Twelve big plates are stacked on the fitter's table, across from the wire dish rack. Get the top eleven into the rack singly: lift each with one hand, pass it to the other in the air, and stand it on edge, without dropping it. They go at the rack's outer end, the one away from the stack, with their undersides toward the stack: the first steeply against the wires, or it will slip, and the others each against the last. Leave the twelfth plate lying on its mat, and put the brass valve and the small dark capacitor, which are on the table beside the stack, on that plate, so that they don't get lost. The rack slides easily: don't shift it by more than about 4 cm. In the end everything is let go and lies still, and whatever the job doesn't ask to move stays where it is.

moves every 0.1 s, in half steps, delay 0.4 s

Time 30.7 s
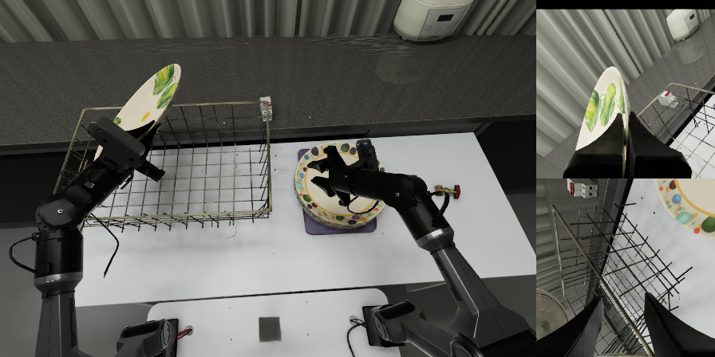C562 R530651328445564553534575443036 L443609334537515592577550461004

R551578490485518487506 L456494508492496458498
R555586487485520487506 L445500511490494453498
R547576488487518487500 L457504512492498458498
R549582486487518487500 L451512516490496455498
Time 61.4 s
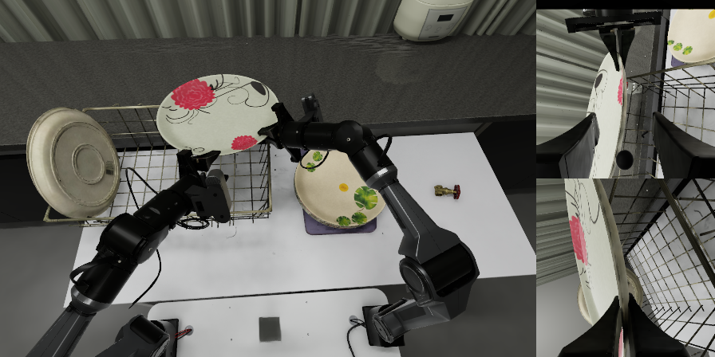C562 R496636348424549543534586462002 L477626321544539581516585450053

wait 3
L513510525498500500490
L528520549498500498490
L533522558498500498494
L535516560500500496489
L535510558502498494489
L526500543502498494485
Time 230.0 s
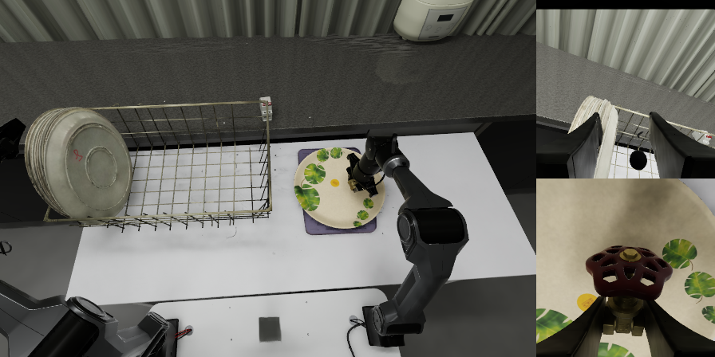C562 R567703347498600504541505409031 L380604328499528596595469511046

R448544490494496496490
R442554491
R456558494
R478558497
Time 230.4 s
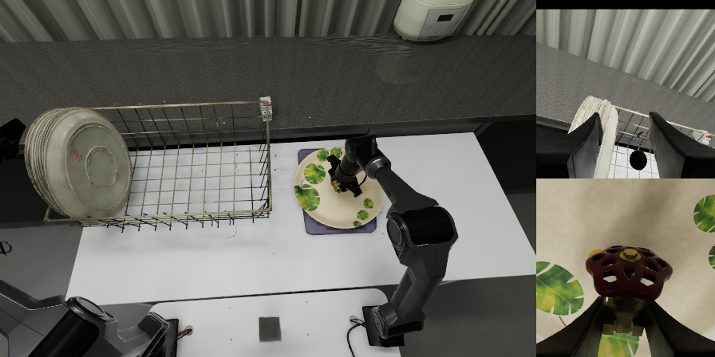C562 R555703346497600504551505414031 L380604328499528596595469511046

R496550498
R506542494
R510530492496500496517
R510522492496498496517
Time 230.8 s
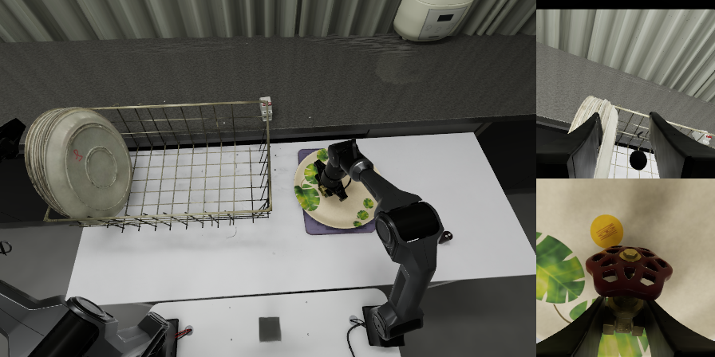C562 R546709345498600503551504414031 L380604328499528596595469511046

R508520492496498496514
R508520492
R510520492
R510520492
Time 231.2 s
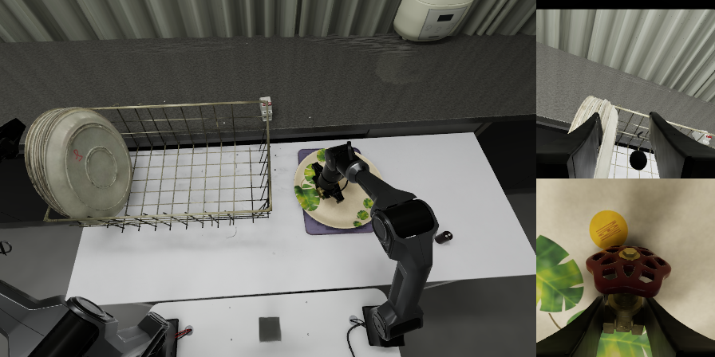C562 R546712345498600503550504414046 L380604328499528596595469511046

R508518492
R506502492496500498511
R504484494498500500511
R502438496500500500507
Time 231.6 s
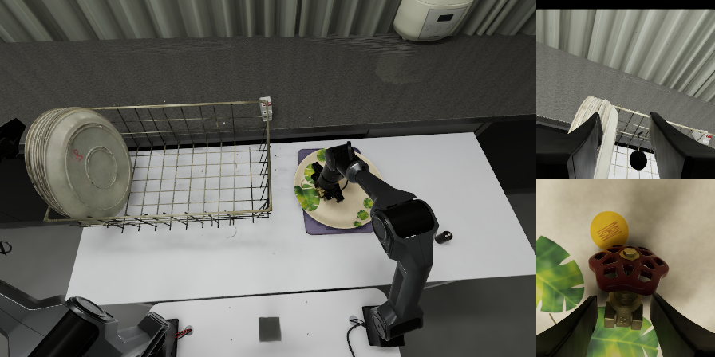C562 R546713345498600503551504414047 L380604328499528596595469511046

R502396498
R529378489506500502500
R557384477512500503500
R578428468506498500500
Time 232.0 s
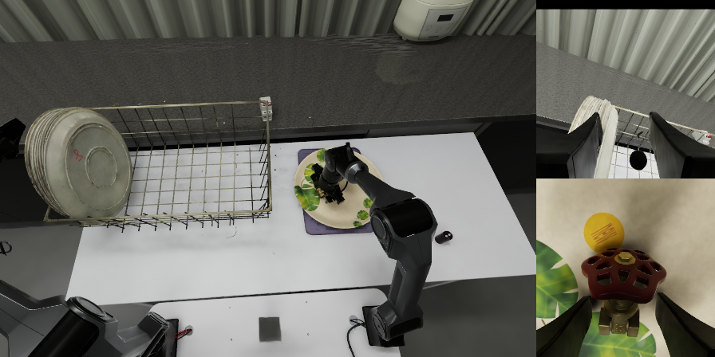C562 R547712344499600502551502414058 L380604328499528596595469511046

R586466462498496498500
R586492458492492496500
R586500458492490496500
R584498460494490498500
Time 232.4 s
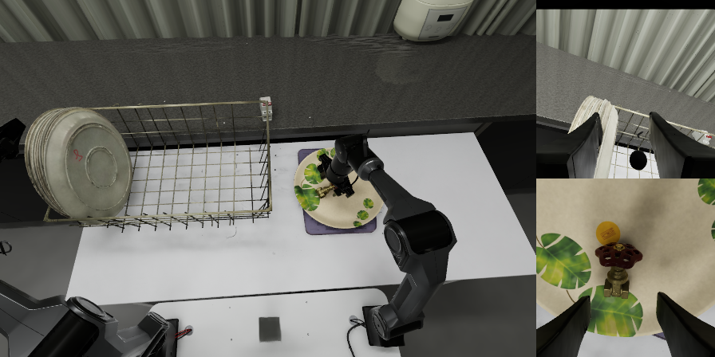C562 R553694343498600508551508414059 L380604328499528596595469511046

R584498462494492498500
R584500462496492498500
R584502462496492498500
R584502462496492498500
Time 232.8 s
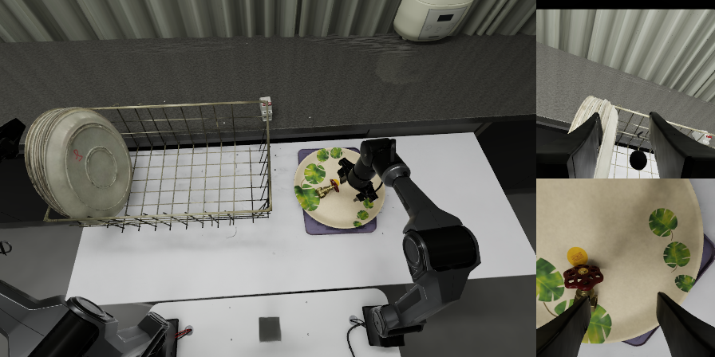C562 R567693336499600504554504416059 L380604328499528596595469511046

R584502462496490498500
R582502462498490498500
R582504462498490498500
R582504464498492500500
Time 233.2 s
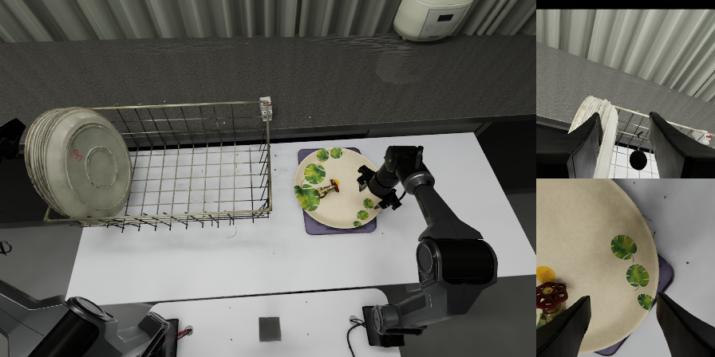C562 R580693330500600502557502418059 L380604328499528596595469511046

R584504464498492500500
R582504464498490500500
R580506464498490500505
R580506464498490500505
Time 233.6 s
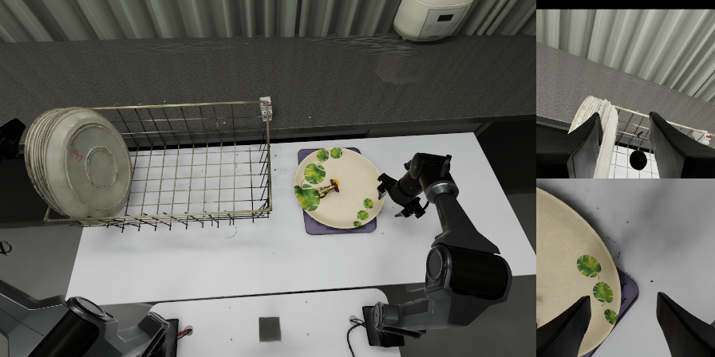C562 R594692324500600502561501420059 L380604328499528596595469511046

R580506466498492500500
R582506464498492500500
R582506466498492498500
R577506470498492500500
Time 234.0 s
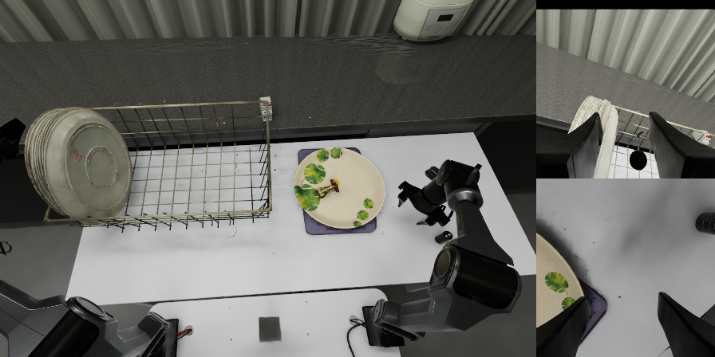C562 R607692318500600502564501423063 L380604328499528596595469511046

R557508483500492500500
R549508486500494500500
R545506488
R545506488500496502500
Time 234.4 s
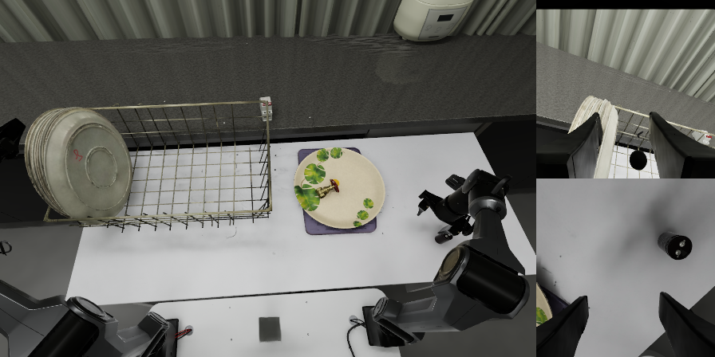C562 R620692311501600501567500425063 L380604328499528596595469511046

R539506490
R530506493
R524506495500498502500
R522506497
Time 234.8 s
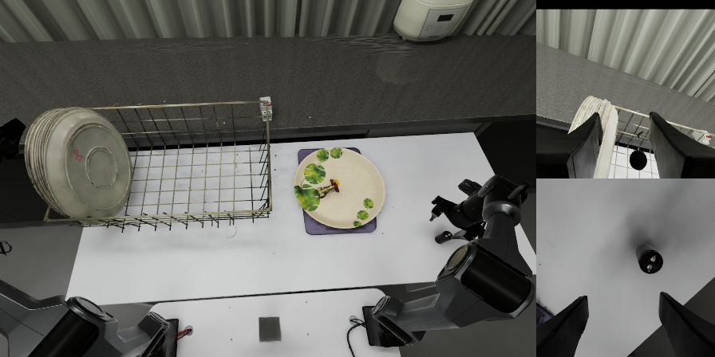C562 R627693308502600502569500427063 L380604328499528596595469511046

R520506497
R520506497
R520504497500498502500
R516504499
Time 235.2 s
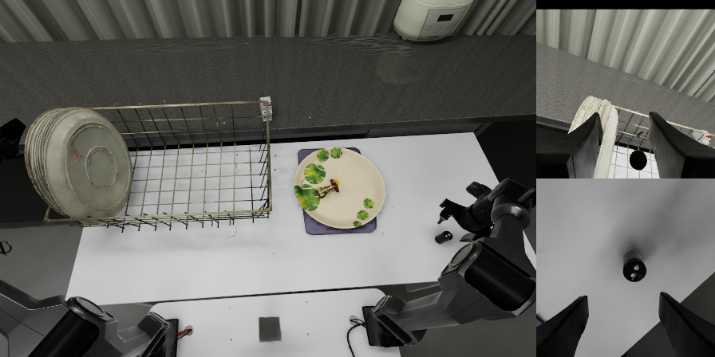C562 R631693307502600502570500428063 L380604328499528596595469511046

R510504500
R506506502
R504506502
R504504502
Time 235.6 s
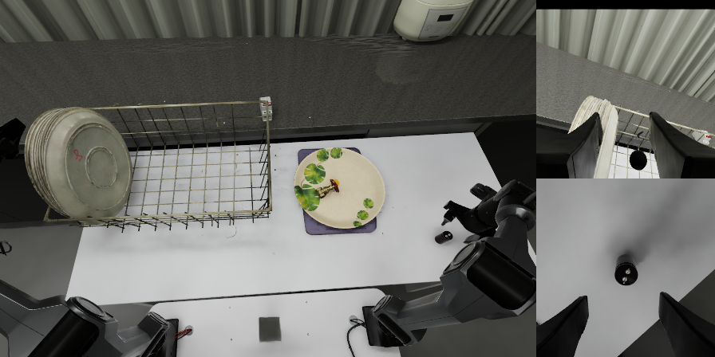C562 R633693306502600502570500429063 L380604328499528596595469511046

R504504502
R504504502
hold
hold
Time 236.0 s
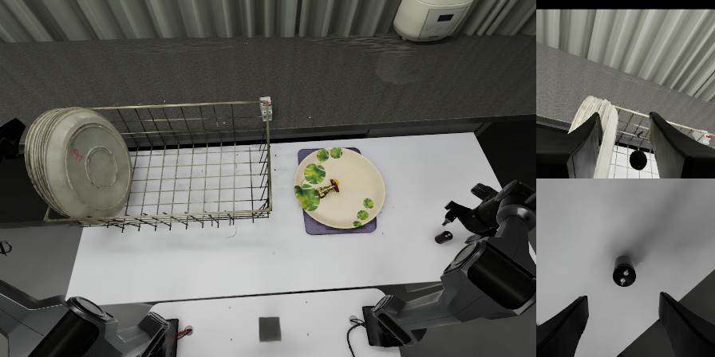C562 R634693306502600502571500429063 L380604328499528596595469511046

hold
hold
hold
R500530502498500504500
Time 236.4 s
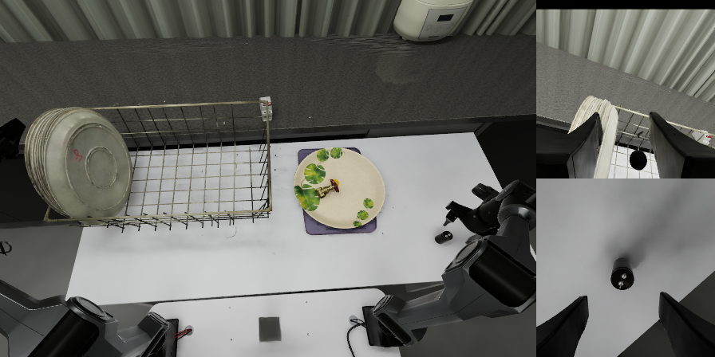C562 R634694306501600501571500429063 L380604328499528596595469511046

R502560504494500506500
R502582502494500506490
R500592500494500506490
R498564500496500504495
R496544500
R494534498
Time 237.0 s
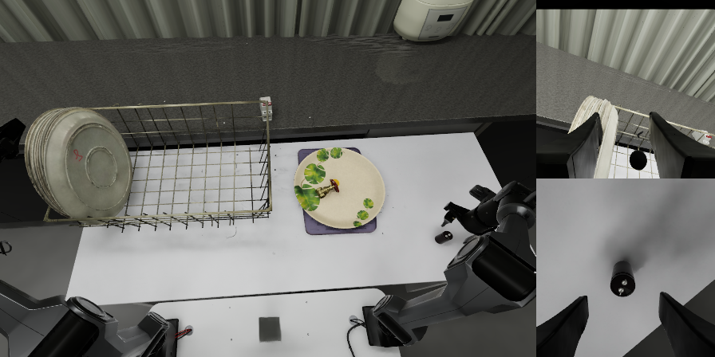C562 R635700307499600499571500429059 L380604328499528596595469511046

R492526496500500500487
R492520496500500500487
R492510498500500500460
R492506498498500500460
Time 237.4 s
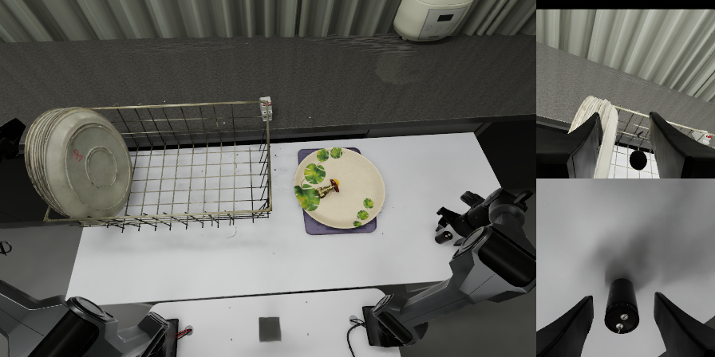C562 R636709307498600498571500429054 L380604328499528596595469511046

R492504496498500502472
R492504496498500502473
R492504498498500502473
R492504498
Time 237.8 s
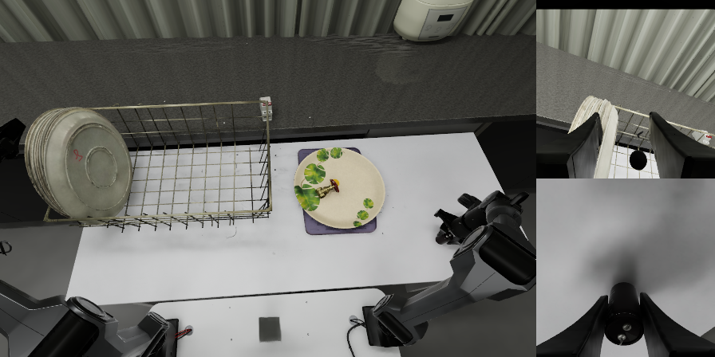C562 R636711307498600499571500429028 L380604328499528596595469511046

R494504496
R494488496
R494474496
R496440498
R498406500
R504418504
R504448504
R502474502
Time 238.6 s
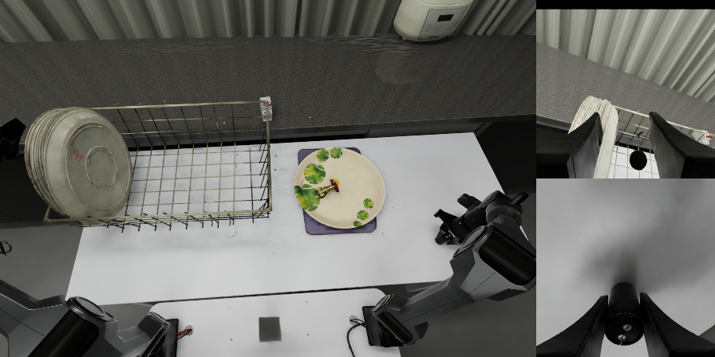C562 R635710306496600497571500429027 L380604328499528596595469511046

R504482502
R504482504
R504482504
R504486504
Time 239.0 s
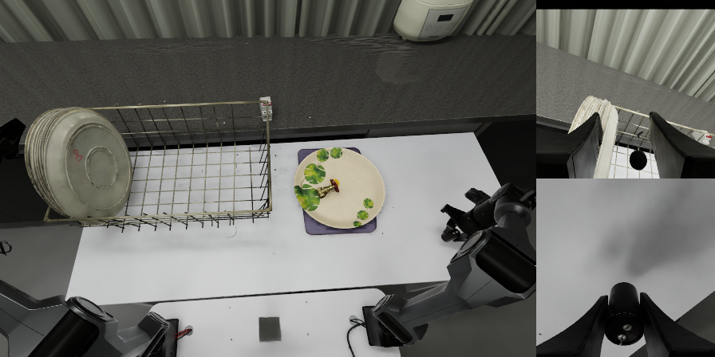C562 R635702306496600497571500429027 L380604328499528596595469511046

R504490502
R502496502
hold
hold
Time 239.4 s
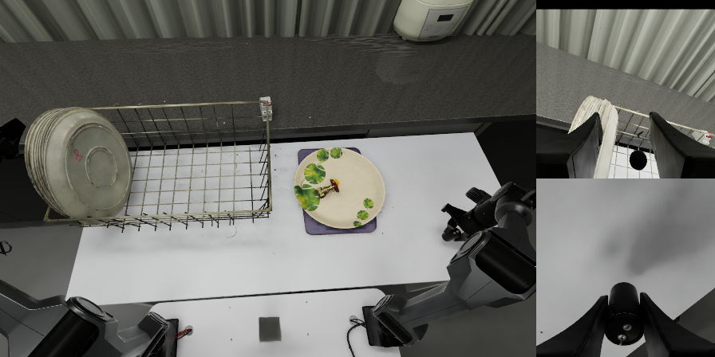C562 R635700307497600498571500429027 L380604328499528596595469511046

hold
R475500517500490500490
R450500534500478500490
R442500537500474500490
R434504537500470500490
R430508539500468500490
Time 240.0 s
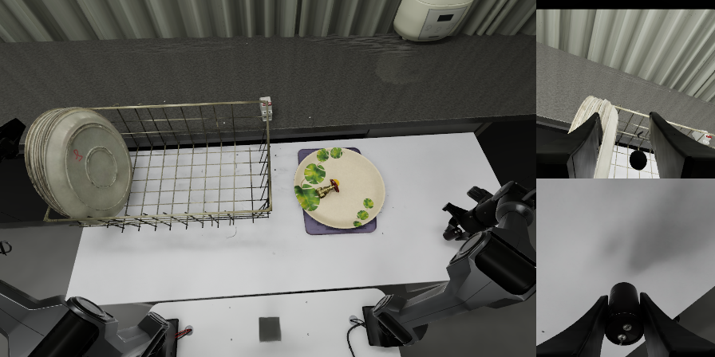C562 R635700307497600498571500430027 L380604328499528596595469511046

R430508539500468500490
R430508541500466500490
R430508543498466500490
R438508537498468500490
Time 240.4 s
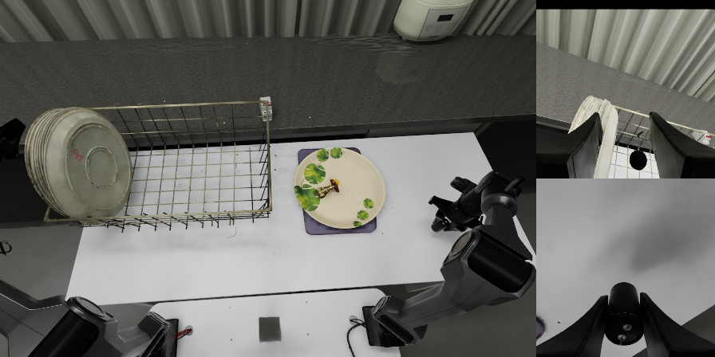C562 R624699315498600498581501441027 L380604328499528596595469511046

R438508541500468500490
R438508545500466500490
R442508541500470500490
R438510543498468500490
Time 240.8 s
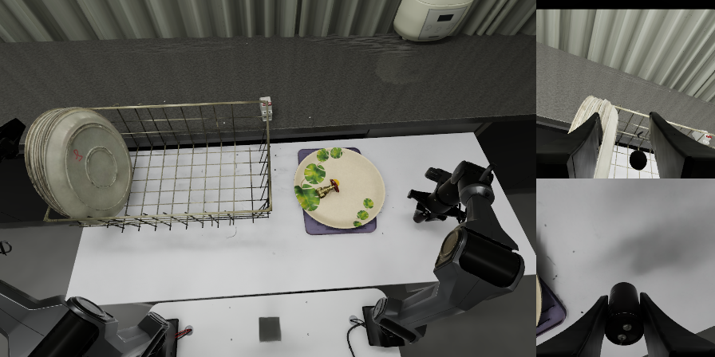C562 R612699322498600498590501457027 L380604328499528596595469511046

R434510543498466500490
R440510539496468500490
R438510539496468500490
R436508541498466500490
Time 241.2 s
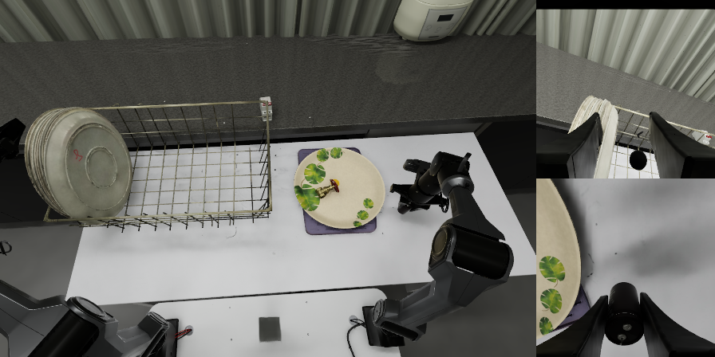C562 R602698329499600499596501472027 L380604328499528596595469511046

R436508541498466500490
R438524539498476498490
R440540539498488498490
R444546537
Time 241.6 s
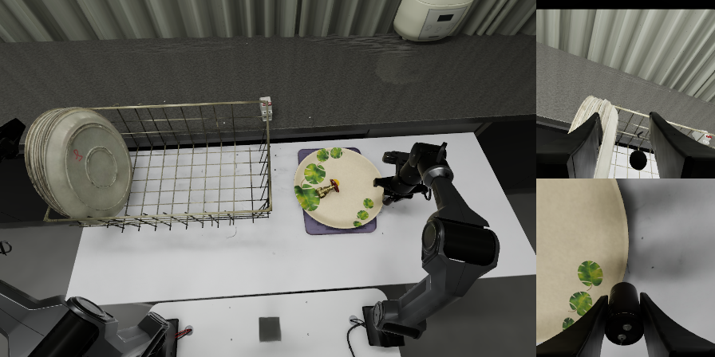C562 R591699336499600498599501489027 L380604328499528596595469511046

R463548530
R481546521
R495538514
R502530506
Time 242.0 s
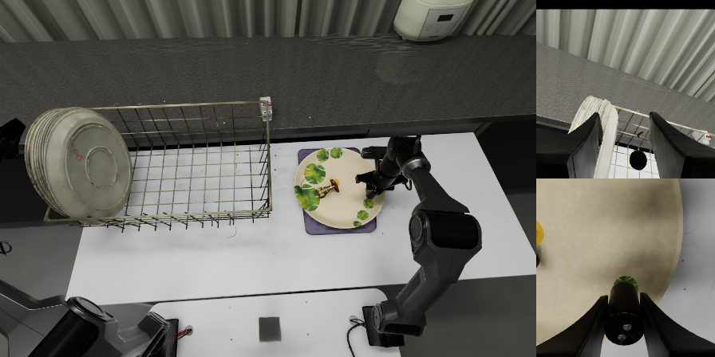C562 R580703341499600495600501499027 L380604328499528596595469511046

R502520500500498498515
R502514498498498498515
R502510496498498498512
R502510496
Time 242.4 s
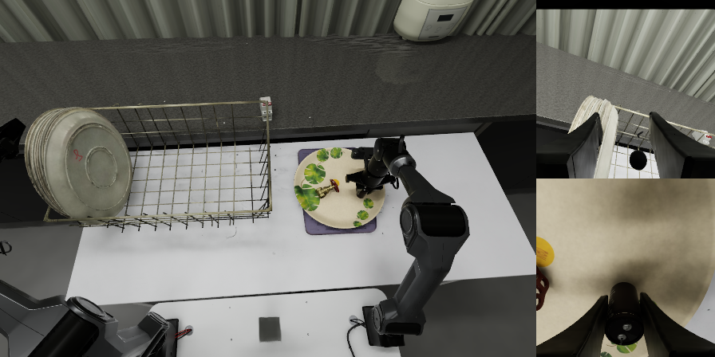C562 R578709345499600497600501498027 L380604328499528596595469511046

R502508498
R502508498
R502508498
R502494498500500500511
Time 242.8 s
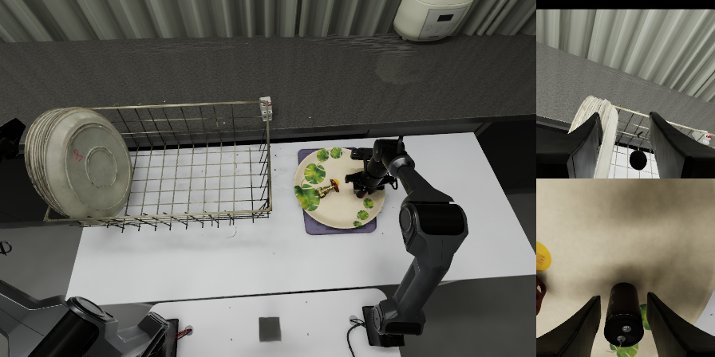C562 R578709345499600497600501498041 L380604328499528596595469511046

R500480498500500500511
R500438500506500500507
R500400502514500501500
R501382478518500501500
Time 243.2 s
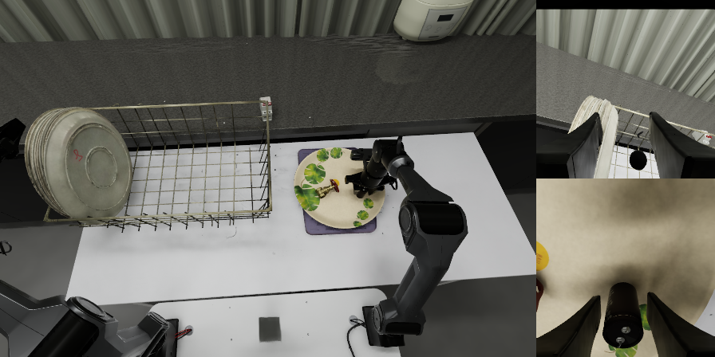C562 R578710344499600496600500499046 L380604328499528596595469511046

R500388454520500499500
R500390454524498499500
R501390468528500499500
R501424486522500501500
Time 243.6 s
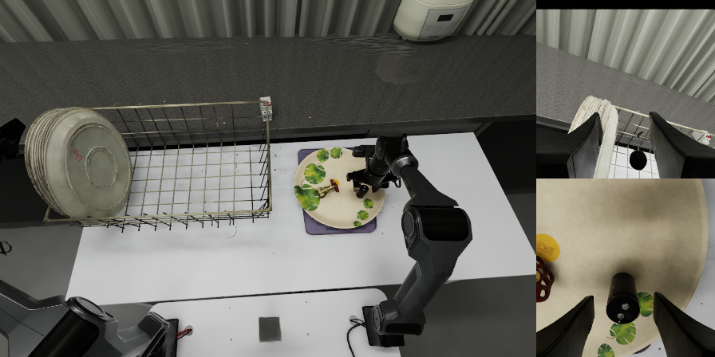C562 R578699344500600502600500499053 L380604328499528596595469511046

R502462496512500501500
R502492500
hold
hold
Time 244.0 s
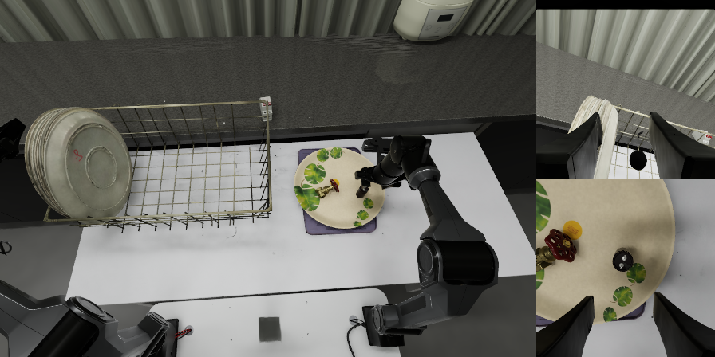C562 R578681338500599515600500499053 L380604328499528596595469511046

R502498506
R500498506
R500498506
R500498504
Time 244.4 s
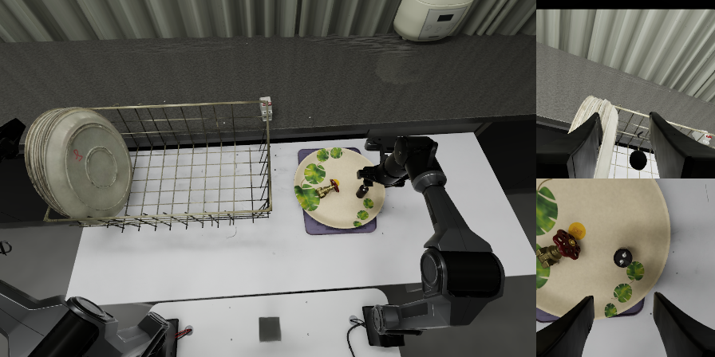C562 R578681337500599516600500499053 L380604328499528596595469511046

R500498504
R500498504
hold
hold
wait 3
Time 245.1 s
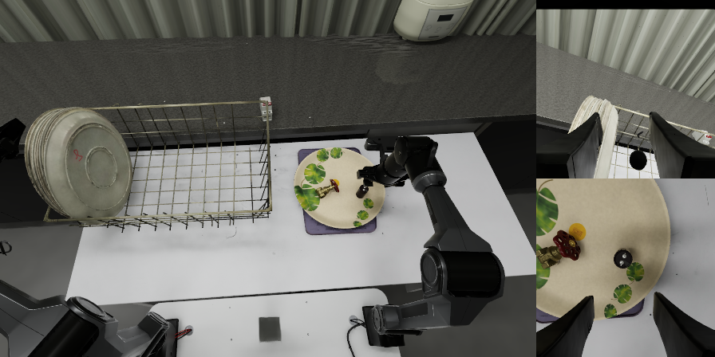C562 R578681337500599516600500499053 L380604328499528596595469511046

hold
hold
hold
hold
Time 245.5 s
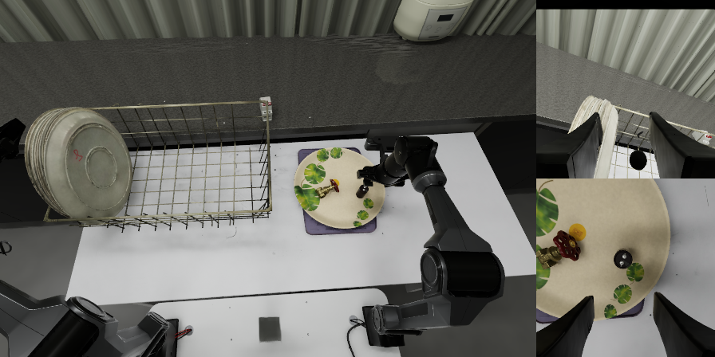C562 R578681337500599517600500499053 L380604328499528596595469511046

hold
hold
hold
hold
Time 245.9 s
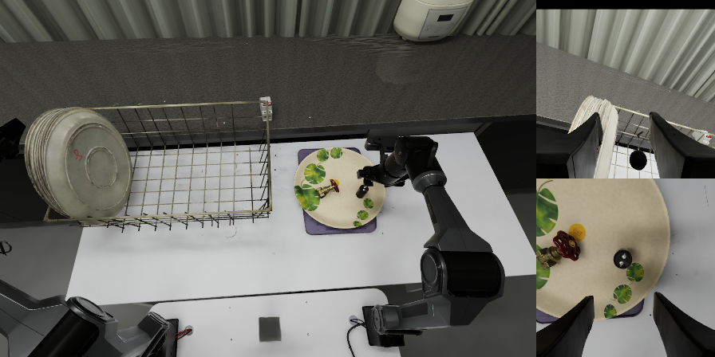C562 R578681337500599517600500499053 L380604328499528596595469511046

done
